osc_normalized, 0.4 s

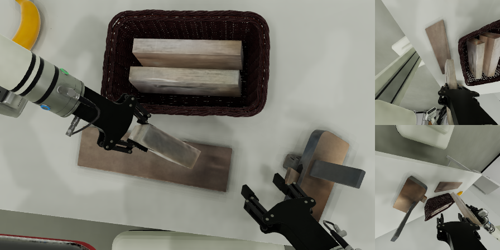R 180 -197 169, 68 59 -45, -35 79 51, 52. L 260 -8 181, -26 -55 -79, 90 -43 0, 28. Camera 134 -200 850, 21 17 -96, 3 -98 -17

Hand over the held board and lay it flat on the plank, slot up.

[0.047, 0.282, 0.115, -0.097, -0.358, 0.243, -0.76, 0.052, 0.094, 0.119, 0.229, -0.064, -0.159, 1.00]
